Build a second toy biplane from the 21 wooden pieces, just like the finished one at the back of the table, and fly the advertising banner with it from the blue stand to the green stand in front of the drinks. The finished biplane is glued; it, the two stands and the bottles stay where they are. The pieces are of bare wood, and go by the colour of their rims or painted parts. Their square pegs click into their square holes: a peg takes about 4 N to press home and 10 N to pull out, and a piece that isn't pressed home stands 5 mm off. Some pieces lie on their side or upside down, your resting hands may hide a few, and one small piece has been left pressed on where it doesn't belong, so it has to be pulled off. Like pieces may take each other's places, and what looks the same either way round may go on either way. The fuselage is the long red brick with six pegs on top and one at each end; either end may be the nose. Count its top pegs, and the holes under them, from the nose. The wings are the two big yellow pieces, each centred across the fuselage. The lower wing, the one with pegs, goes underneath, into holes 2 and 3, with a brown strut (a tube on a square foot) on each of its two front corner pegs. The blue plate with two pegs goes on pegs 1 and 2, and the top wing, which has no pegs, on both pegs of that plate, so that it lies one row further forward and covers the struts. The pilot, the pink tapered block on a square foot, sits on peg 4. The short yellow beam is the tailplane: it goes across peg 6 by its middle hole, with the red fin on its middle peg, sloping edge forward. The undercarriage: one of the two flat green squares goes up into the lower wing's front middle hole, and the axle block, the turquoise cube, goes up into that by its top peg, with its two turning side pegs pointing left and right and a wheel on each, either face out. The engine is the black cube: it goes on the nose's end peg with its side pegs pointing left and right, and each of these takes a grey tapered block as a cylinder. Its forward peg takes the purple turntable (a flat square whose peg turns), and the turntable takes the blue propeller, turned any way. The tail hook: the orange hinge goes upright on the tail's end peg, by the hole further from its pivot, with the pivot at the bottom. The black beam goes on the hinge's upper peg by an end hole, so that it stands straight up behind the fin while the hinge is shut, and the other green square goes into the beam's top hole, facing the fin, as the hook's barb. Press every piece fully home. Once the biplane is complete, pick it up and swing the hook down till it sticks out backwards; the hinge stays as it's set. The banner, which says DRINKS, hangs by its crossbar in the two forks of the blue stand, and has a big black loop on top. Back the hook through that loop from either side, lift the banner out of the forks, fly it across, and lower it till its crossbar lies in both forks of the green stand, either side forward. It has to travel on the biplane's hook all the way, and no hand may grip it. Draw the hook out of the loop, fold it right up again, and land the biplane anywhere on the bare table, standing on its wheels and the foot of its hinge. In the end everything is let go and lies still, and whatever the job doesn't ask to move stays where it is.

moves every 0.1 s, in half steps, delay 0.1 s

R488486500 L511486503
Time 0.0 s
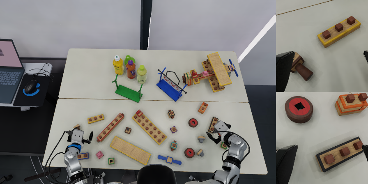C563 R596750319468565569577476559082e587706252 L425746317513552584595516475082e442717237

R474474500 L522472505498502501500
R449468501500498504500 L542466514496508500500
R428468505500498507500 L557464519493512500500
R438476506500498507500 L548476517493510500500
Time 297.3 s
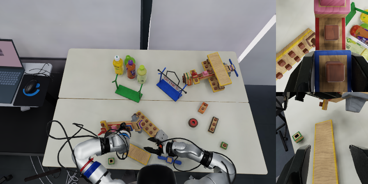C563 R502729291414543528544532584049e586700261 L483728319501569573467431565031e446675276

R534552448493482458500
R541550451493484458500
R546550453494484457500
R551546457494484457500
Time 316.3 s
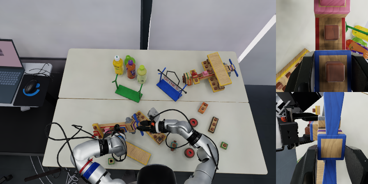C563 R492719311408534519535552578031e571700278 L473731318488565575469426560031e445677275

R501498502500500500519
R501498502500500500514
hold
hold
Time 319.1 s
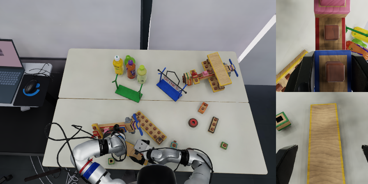C563 R486746288428559536547504588081e566714270 L472731318486565574469426559031e445677275

R490520495505498490500
R489520493506500491500
R489516493505500492500
R494512494
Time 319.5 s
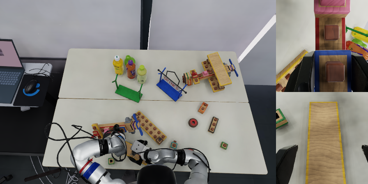C563 R484749289431561538547498588081e563715271 L472731318486565574469426559031e445677275

R499508494
R500506493
R500506493
R497506492
R499506494
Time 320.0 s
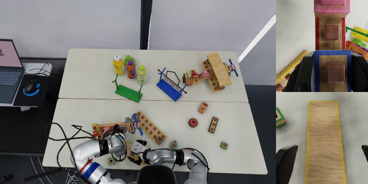C563 R484750289432562539547497588081e562716272 L472731318486565574469426559031e445677275

R499504494
R500502496
R500500496
hold
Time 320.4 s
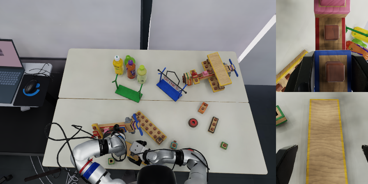C563 R484750289432562539547496588081e562716271 L472731318486565574469426559031e445677275

hold
hold
hold
L489474521
L479448541504500500490
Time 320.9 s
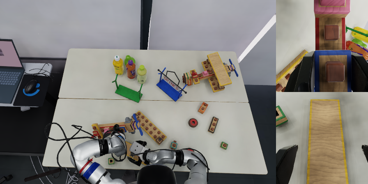C563 R484750288432562539547497588081e562716271 L472731318487566574469426560031e445677275

L477418569508500497490
L483408583507500496490
L517406581511500484490
L544408571515500472490
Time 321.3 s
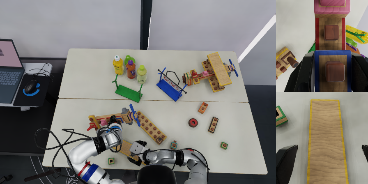C563 R484750288432562539547497588081e562716271 L469719329488565575466426558031e444672273

L572414556515502460490
L583410550518504456490
L585410542516504453490
L585410535513504452490
